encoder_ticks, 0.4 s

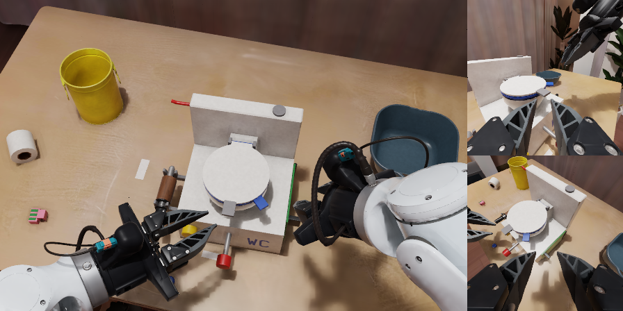R joints -45 -27 37 -125 81 58 -11, 404 -94 191, 41 46 -79, 75 -66 0, 34. L joints 122 -70 -85 -123 -9 6 -30, 351 51 150, 70 -69 -17, -70 -71 0, 23. Camera 93 -59 809, 49 12 -86, 24 -97 0
1541,1745,2464,629,2965,2711,1921,34,3442,1256,1077,645,1943,2120,1708,23

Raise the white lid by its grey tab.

1541,1745,2464,629,2966,2712,1920,34,3386,1232,1121,682,1967,2135,1726,0
